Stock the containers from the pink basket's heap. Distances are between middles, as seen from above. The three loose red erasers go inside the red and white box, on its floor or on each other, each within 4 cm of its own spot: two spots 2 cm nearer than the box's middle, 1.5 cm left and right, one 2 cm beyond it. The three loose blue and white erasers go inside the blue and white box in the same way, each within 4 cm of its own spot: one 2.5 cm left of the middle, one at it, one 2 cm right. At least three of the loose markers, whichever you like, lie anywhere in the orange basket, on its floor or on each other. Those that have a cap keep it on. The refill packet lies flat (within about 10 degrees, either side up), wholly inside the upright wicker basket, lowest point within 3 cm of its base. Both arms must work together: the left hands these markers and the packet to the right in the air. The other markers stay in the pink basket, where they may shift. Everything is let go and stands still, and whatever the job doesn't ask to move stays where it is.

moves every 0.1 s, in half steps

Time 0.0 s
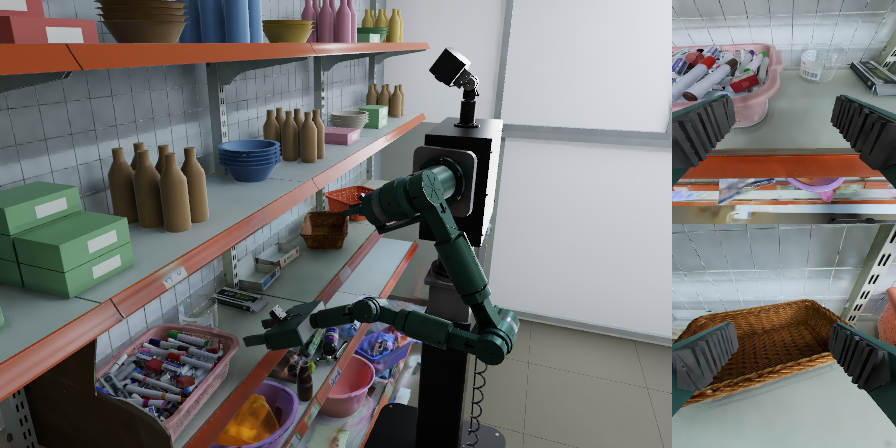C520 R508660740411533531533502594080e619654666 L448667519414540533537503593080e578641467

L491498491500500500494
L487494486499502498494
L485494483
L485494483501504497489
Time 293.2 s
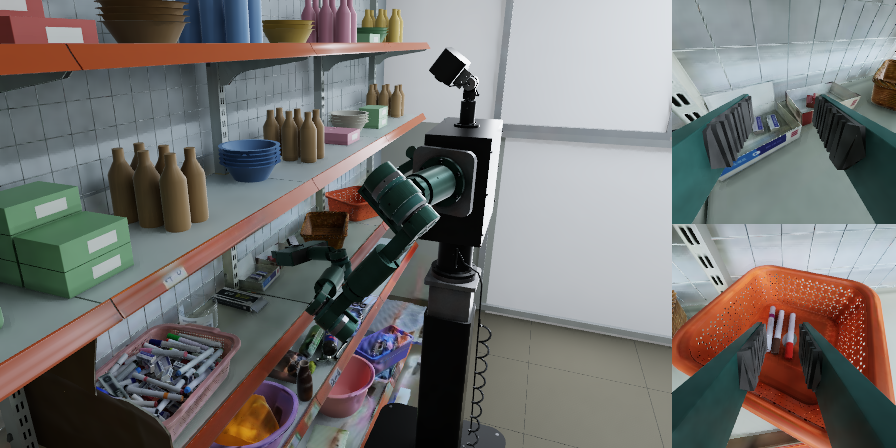C520 R535658813428558538547501588028e604653728 L450663638436529571574501567049e489646514

L488500475496500497500
L488500475
L488500475496500497500
L491500480
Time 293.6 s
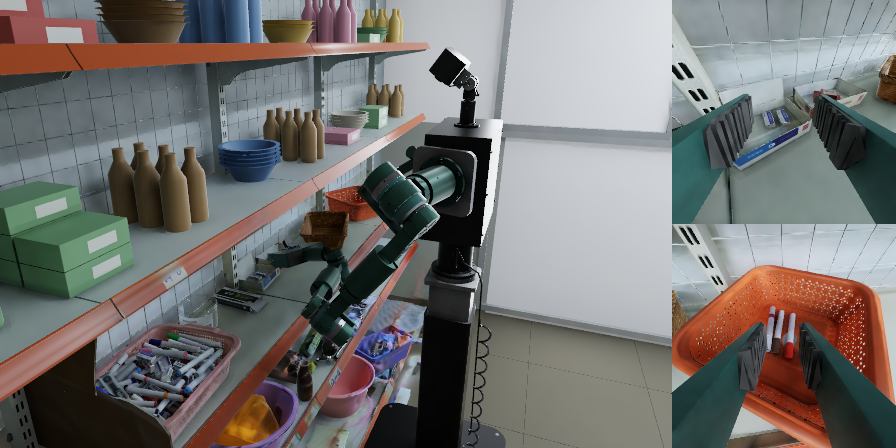C520 R535658813428558538547501588028e604653728 L447663633436532570574501567049e487646510

L491500480
L489500476497500499500
L488500475495500498500
L488500475
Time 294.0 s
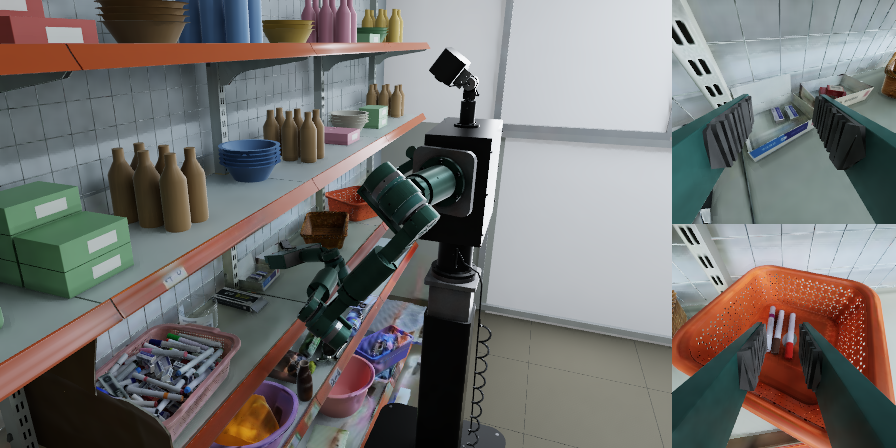C520 R535658813428558538547501588028e604653728 L445663628437534569574502567049e485645505

L487500473497500499500e501504473
L489500472e501502473
L490500474498500496500
L492500482
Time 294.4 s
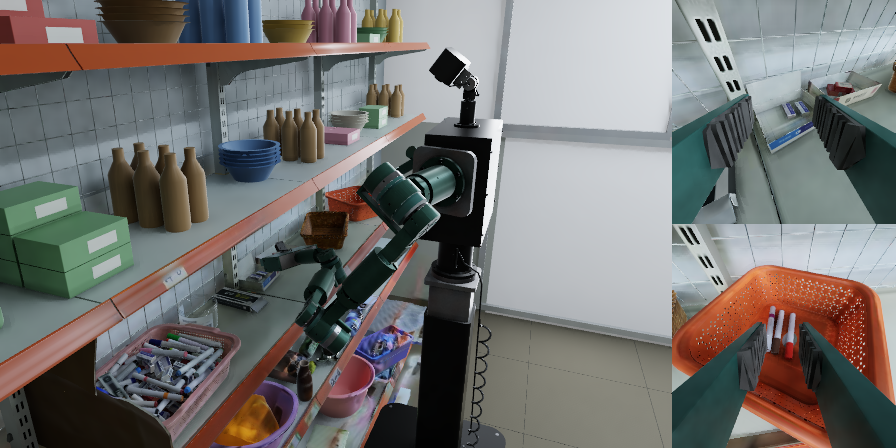C520 R535658813428558538547501588028e604653728 L443663622437536568574502567049e484645500

L492500482
L490498478497500499500
L488500475
L488500475
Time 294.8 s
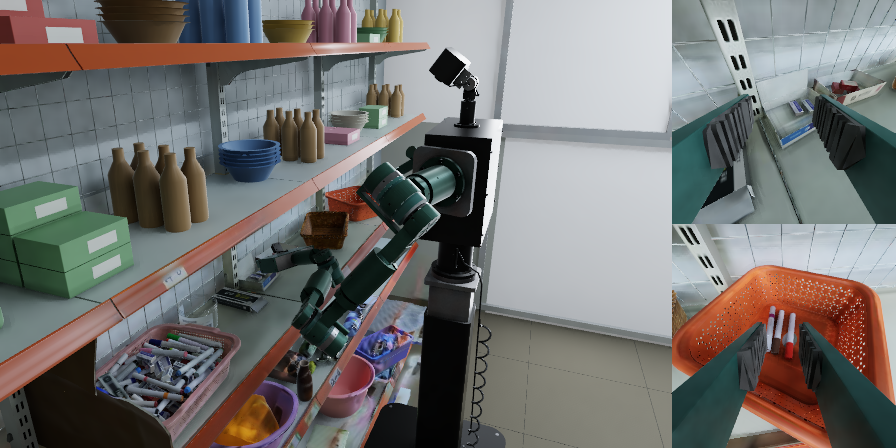C520 R535658813428558538547501588028e604653728 L440663617437538568574502567049e483644496

L488500475497500499500
L490500474
L490498474497502499500
L491500480
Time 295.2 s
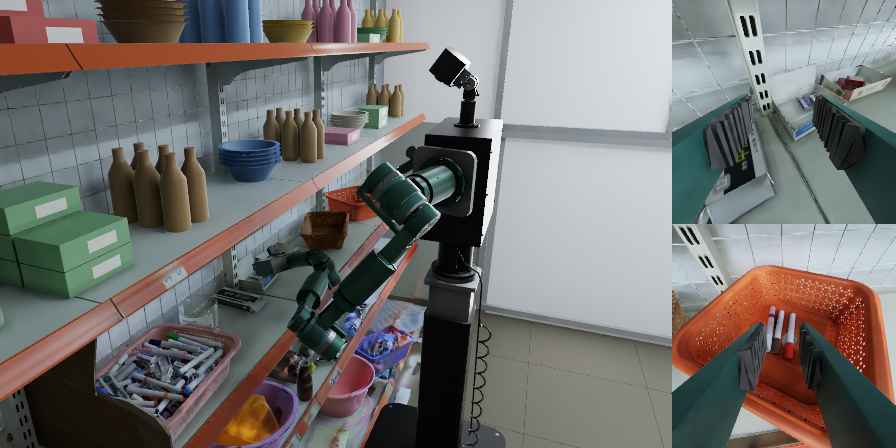C520 R535658813428558538547501588028e604653728 L438663611438540568574503567049e481643490

L491500480e506502484
L489500476499500498500e506502480
L488500475
L488498475497500499500
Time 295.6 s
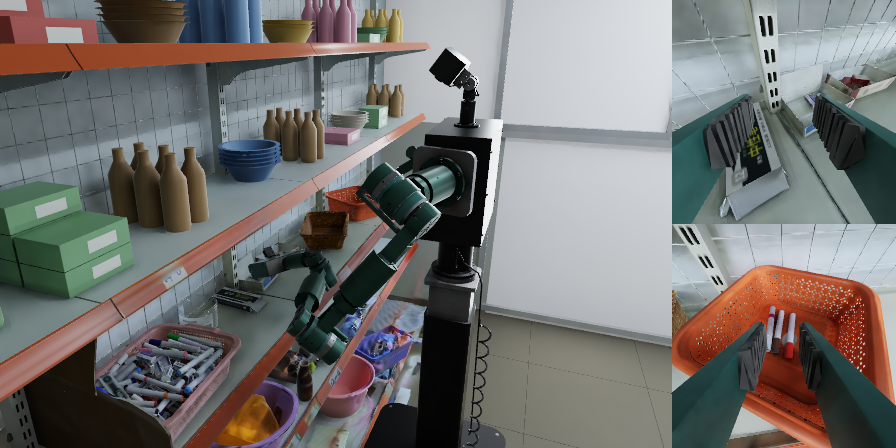C520 R535658813428558538547501588028e604653728 L436663607438541568575502567049e481642486

L491500476
L490500474
L488500475499498498500
L492500482
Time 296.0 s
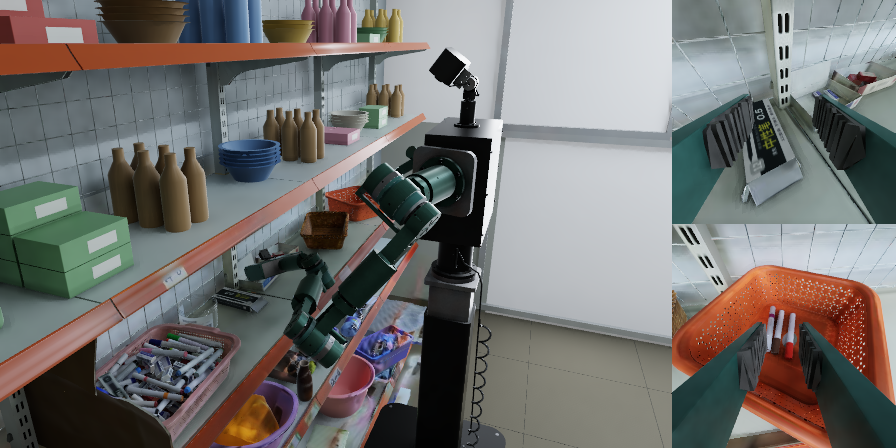C520 R535658813428558538547501588028e604653728 L434662602438542567574502567049e480640481

L492498482
L489500476497500499500
L490500474
L490500474
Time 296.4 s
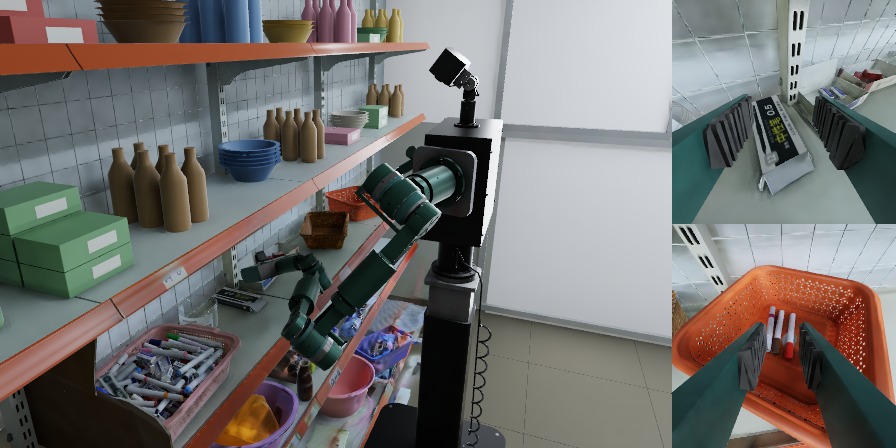C520 R535658813428558538547501588028e604653728 L432662597438543566574502567049e479638476

L488500475
L488500475499500498500
L490498474
L492498482
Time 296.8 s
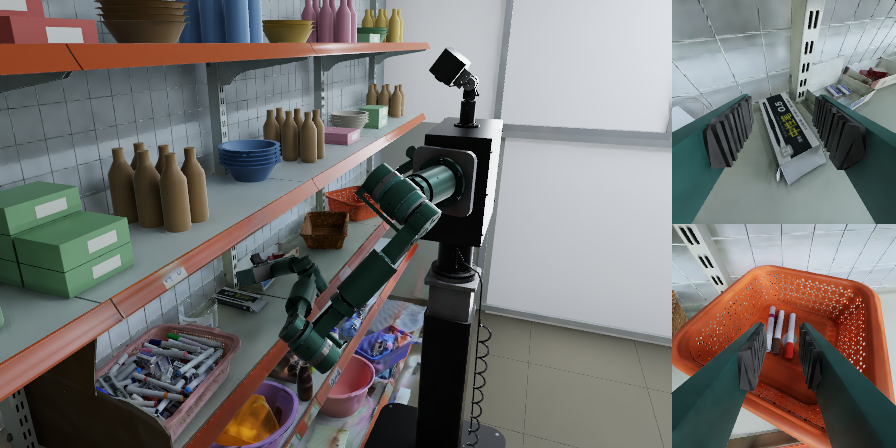C520 R535658813428558538547501588028e604653728 L429662591439543566574502567049e479636471

L492500482
L491500476497500499500
L489500472
L488498475e510498478
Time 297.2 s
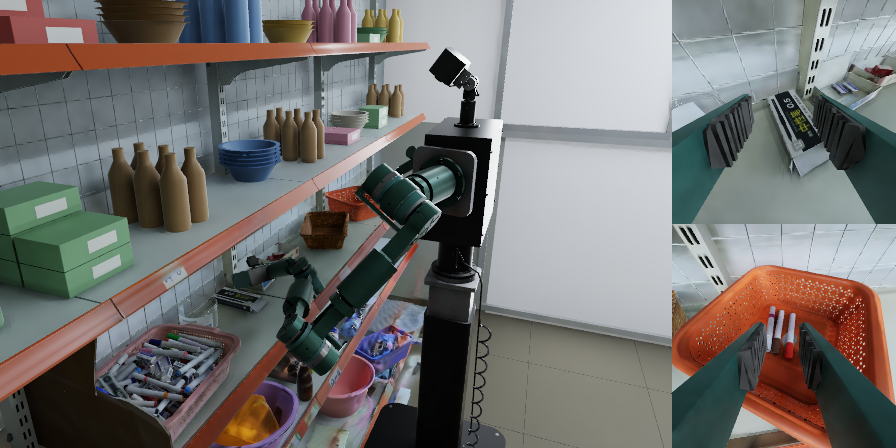C520 R535658813428558538547501588028e604653728 L427662586439544565574503567049e479634466

L488500475e512498479
L490502474
L488500475
L492500482499498498500
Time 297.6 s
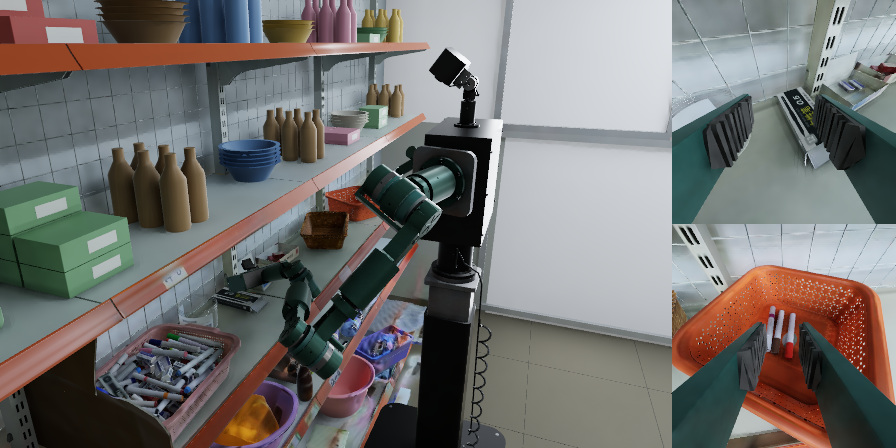C520 R535658813428558538547501588028e604653728 L425662581439545565574503567049e480632461

L493498481499498498495
L491498476500500500495
L488500475
L488500475
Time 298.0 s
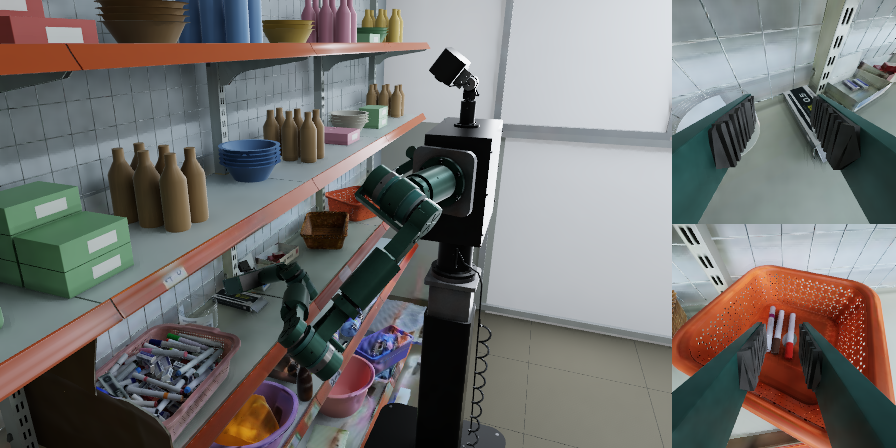C520 R535658813428558538547501588028e604653728 L423661576439545565574502568045e481630457

L488500475499500498500
L490500474
L488498475
L492500482
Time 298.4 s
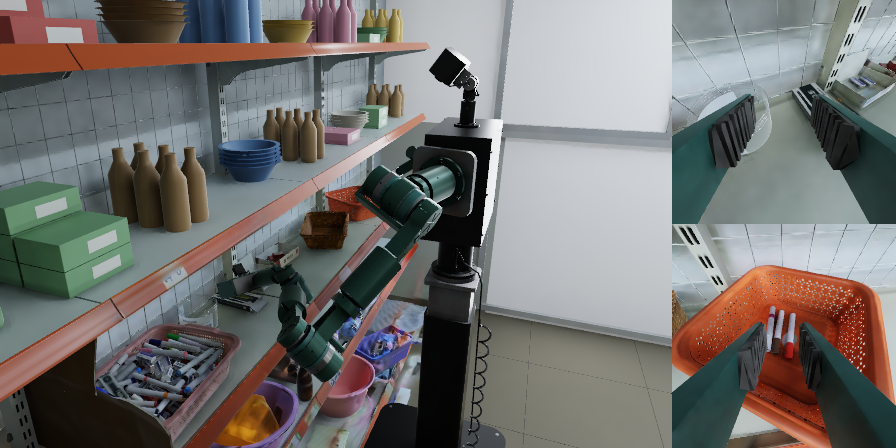C520 R535658813428558538547501588028e604653728 L421661571439546565574502568045e481627452

L493500481498498501500
L491498476
L488498475
L488500475
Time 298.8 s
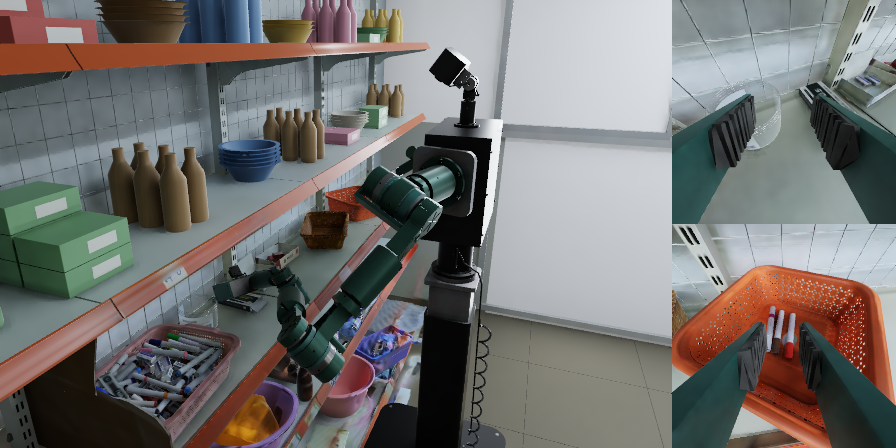C520 R535658813428558538547501588028e604653728 L419661566438546564573503568045e482624449

L490500474499500498500
L490500474
L488500475e512494483
L492500482e510500489
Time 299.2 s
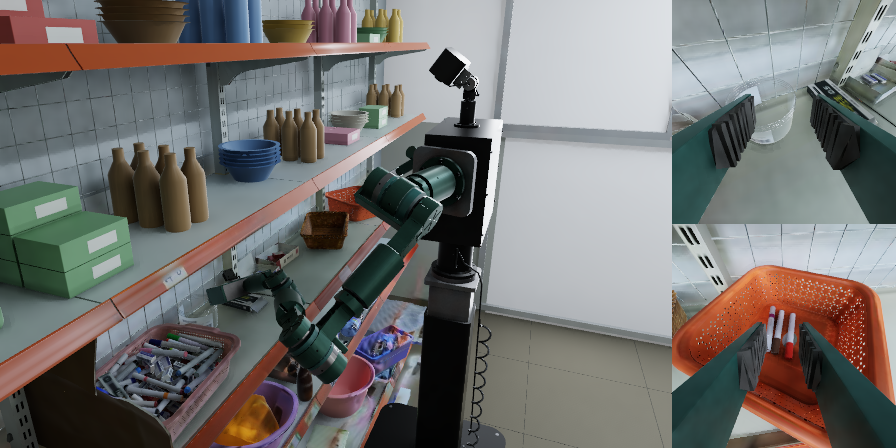C520 R535658813428558538547501588028e604653728 L416661561439547564573502568045e483621445

L493500481
L492500477500498500500
L488500475
L490500474
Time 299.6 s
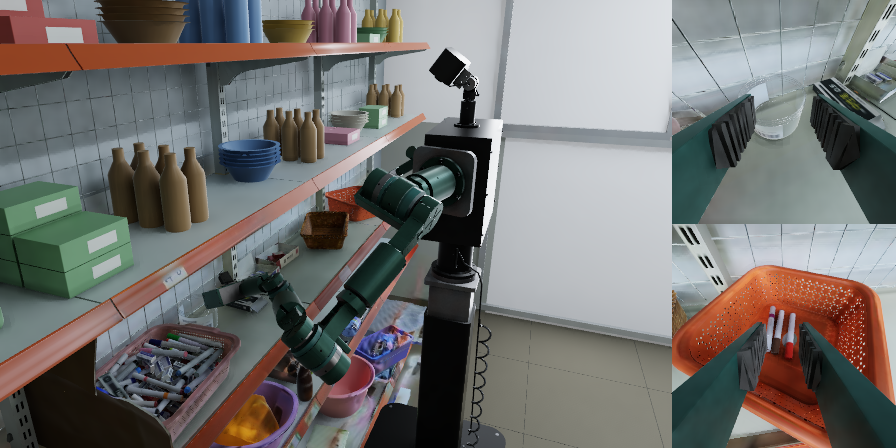C520 R535658813428558538547501588028e604653728 L414661556438547563572502569045e484619442

L490500474
L488500475
L488498475499498498500
L493498481
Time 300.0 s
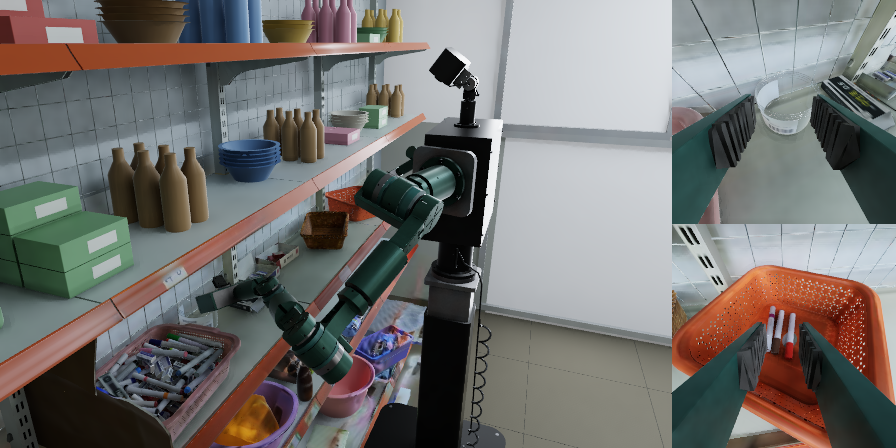C520 R535658813428558538547501588028e604653728 L412661551438547562572502570045e486616438

L493500481
L489500476
L488500475
L490498474
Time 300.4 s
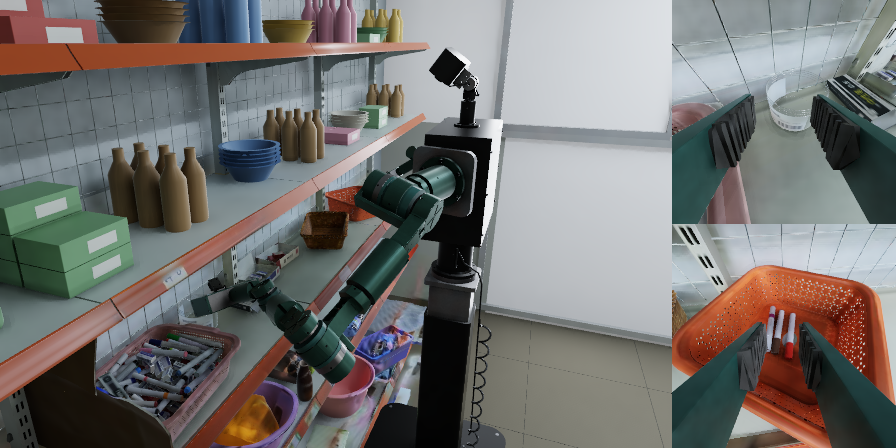C520 R535658813428558538547501588028e604653728 L410661546438547563572502570045e487613435

L490498474
L488500475
L491500476500498500500
L493500481
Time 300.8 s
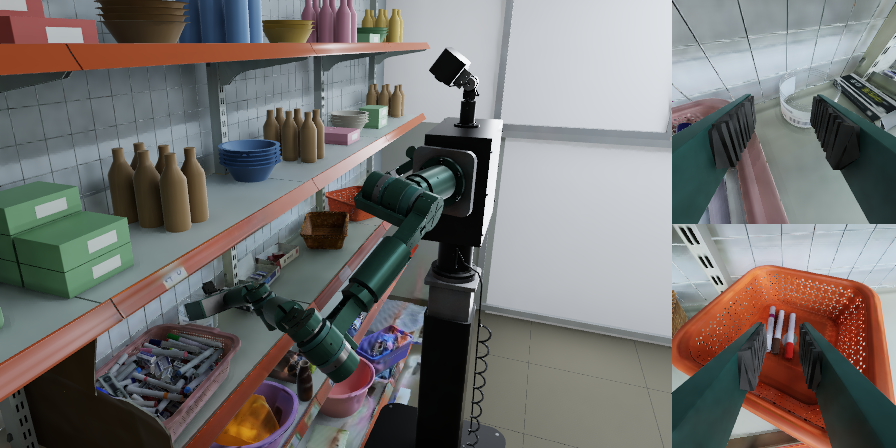C520 R535658813428558538547501588028e604653728 L408660541437547562571502570045e488611432

L492500482
L489500476
L490500474
L491500476
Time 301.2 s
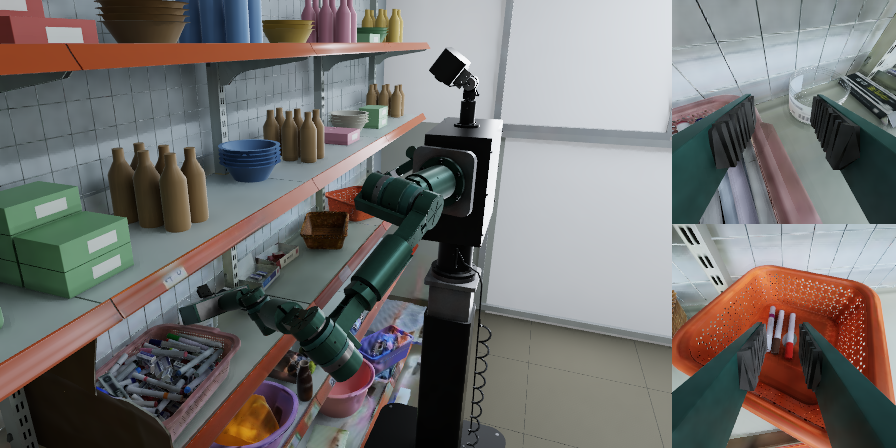C520 R535658813428558538547501588028e604653728 L406660536437547562571502570045e490608430

L491500476499498498500
L488498475
L488498475
L493500481
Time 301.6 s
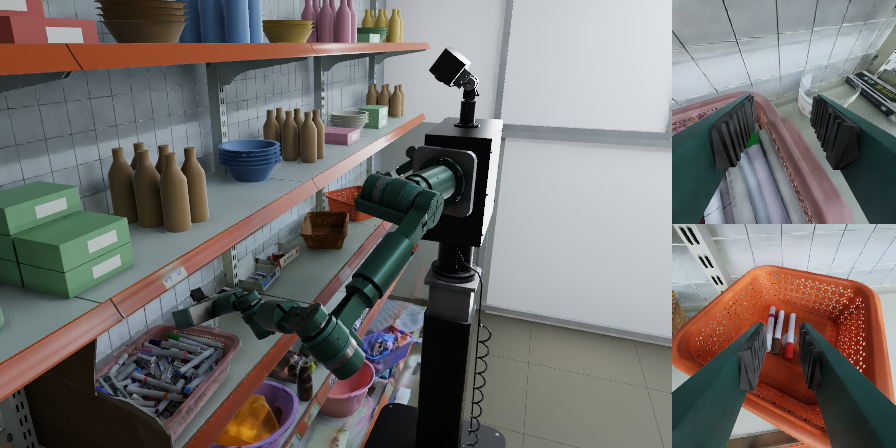C520 R535658813428558538547501588028e604653728 L403660531437548561570501571045e491606428

L493500481
L490500478
L489500476
L490498474
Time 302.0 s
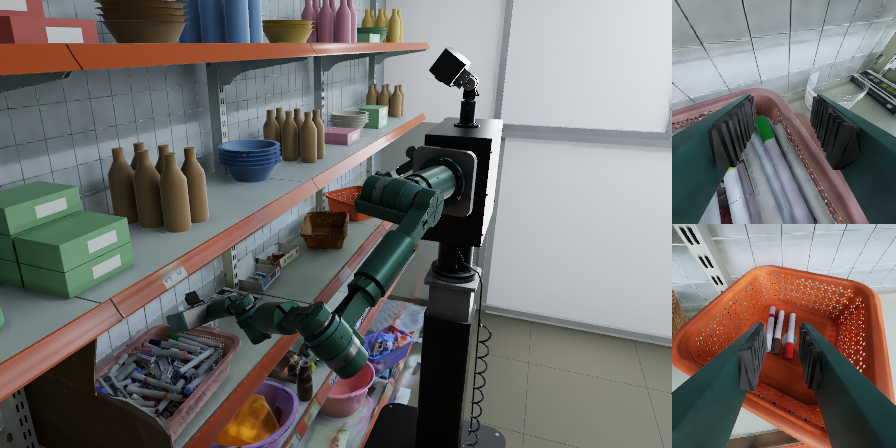C520 R535658813428558538547501588028e604653728 L401660526437548561570501571045e492604427

L490498474500498500500
L490500474
L491500476
L492500484
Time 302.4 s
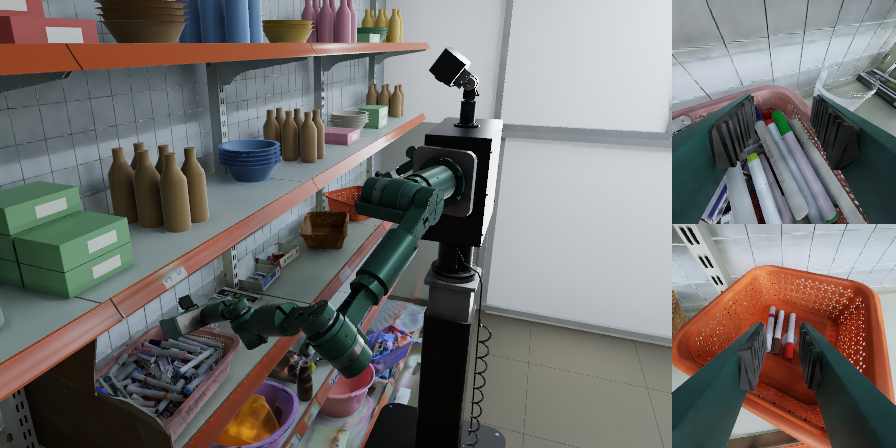C520 R535658813428558538547501588028e604653728 L399660520437548561570501572045e494603425

L492500482
L491500476
L490500474500498500500
L491500476
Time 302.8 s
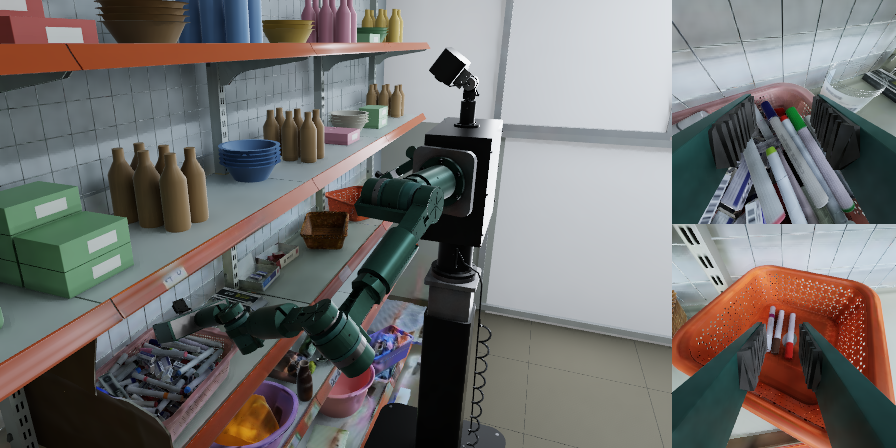C520 R535658813428558538547501588028e604653728 L397659515436548560569501572045e495602424

L491500476
L488498475
L488498475
L492500482499498498500
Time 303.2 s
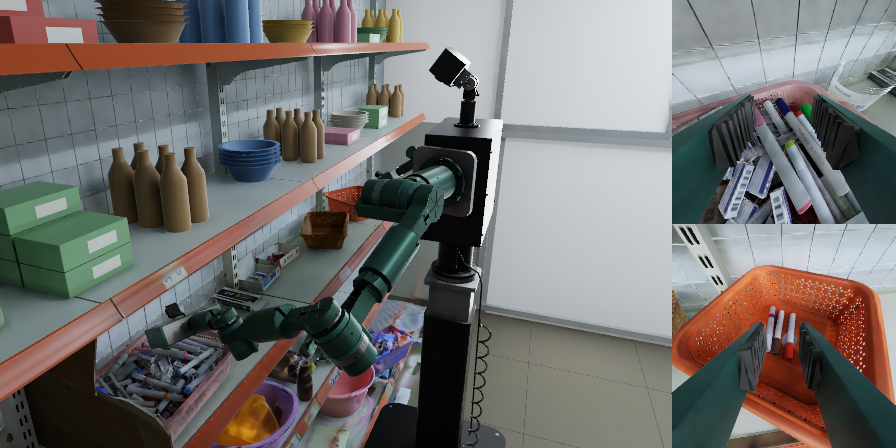C520 R535658813428558538547501588028e604653728 L394659510436548560569501573045e496600423

L493500481
L492498477
L488500475
L488498475
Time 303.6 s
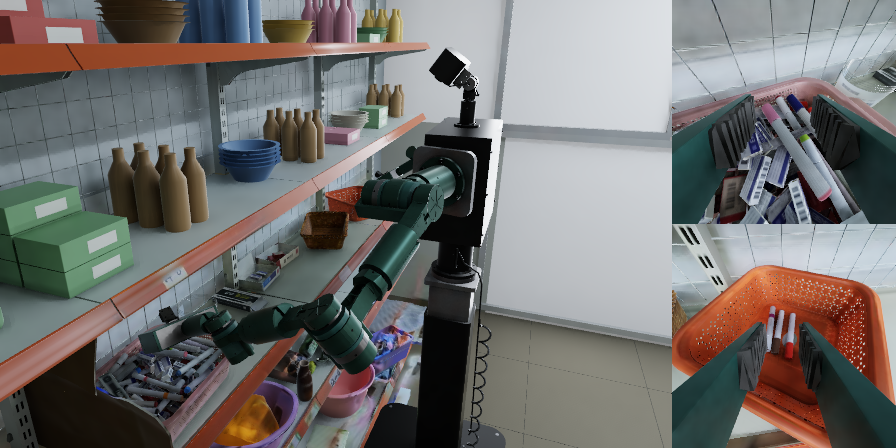C520 R535658813428558538547501588028e604653728 L392659505436549560568500573045e496598422

L491498476
L491500476
L489500476
L489498476
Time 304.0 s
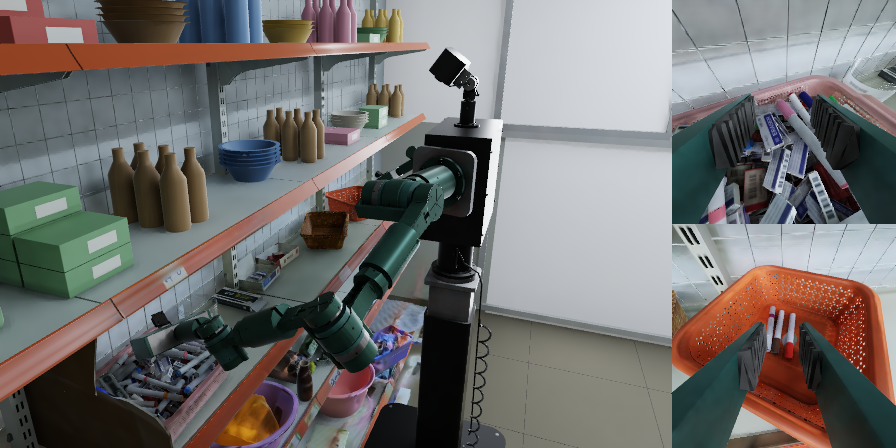C520 R535658813428558538547501588028e604653728 L390659500436549559568500573045e496597422

L491498476500498500500
L491500476
L489500476
L488498475
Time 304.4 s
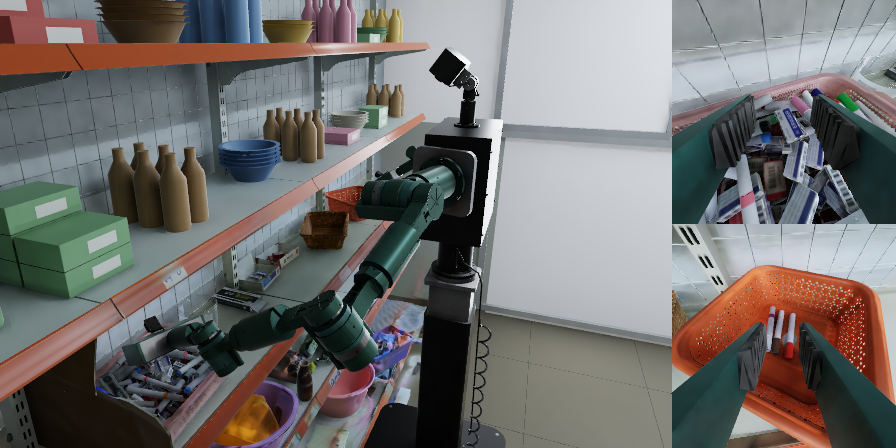C520 R535658813428558538547501588028e604653728 L388659494435549559567500574045e496596421

L489498476
L491498476
L491498476499498498500
L494500487
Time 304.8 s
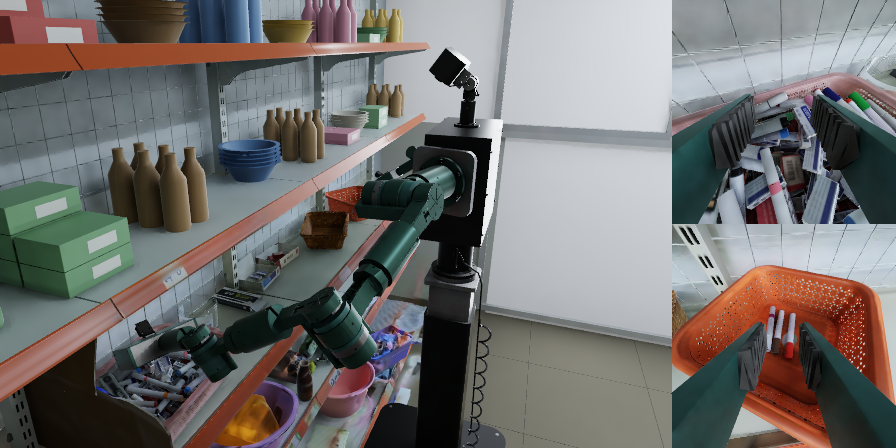C520 R535658813428558538547501588028e604653728 L386658489435549558567501574045e496595421

L495498489
L492498484
L492500484
L493500486
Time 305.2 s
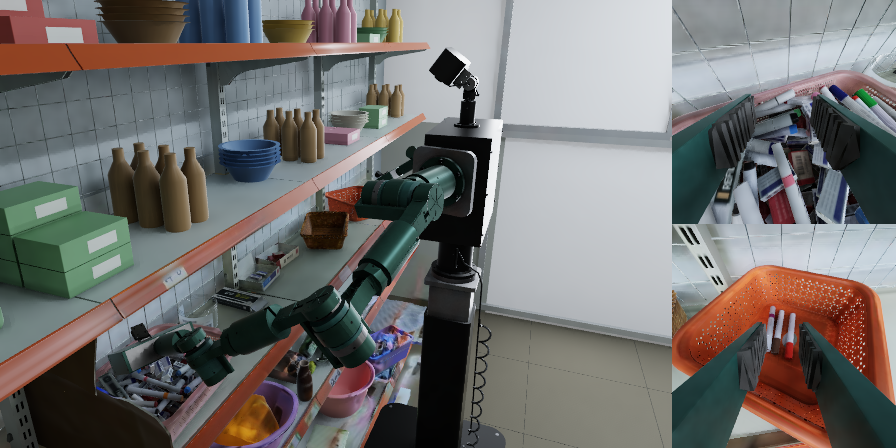C520 R535658813428558538547501588028e604653728 L384659486435550558567500574045e495594421

L493500486
L494498487
L495498489
L496500491
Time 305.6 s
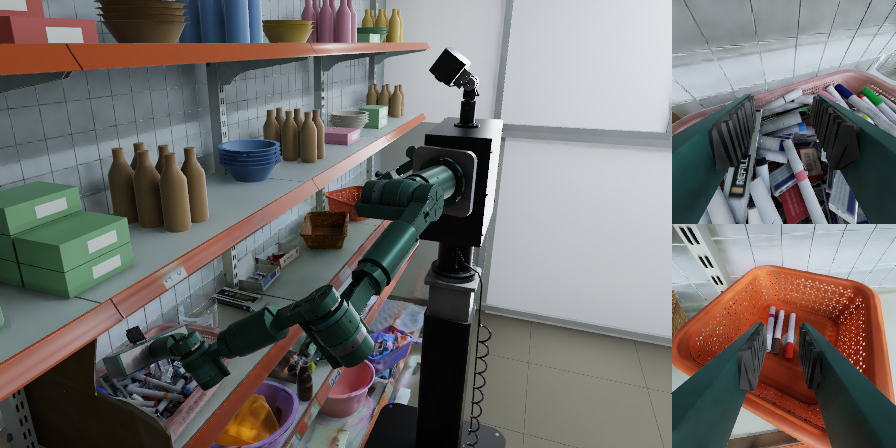C520 R535658813428558538547501588028e604653728 L383659483435550558567500574045e495594421

L497500493
L497498495
L497500495
L497500493
